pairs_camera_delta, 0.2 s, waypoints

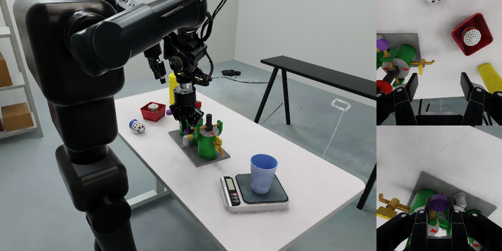R -1 13 1045, 7 83 55, -79 -29 54, 28. L -123 -200 1262, 20 83 52, -43 -40 81, 70. Camera 652, 0 -88 -48

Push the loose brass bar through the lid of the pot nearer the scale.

R: position x=+2 y=-3 z=+0 rotation rx=+0.2 ry=+0.3 rz=-0.3 grip=+10 | L: position x=+0 y=+0 z=+0 rotation rx=-0.2 ry=+0.5 rz=-0.2 grip=+1
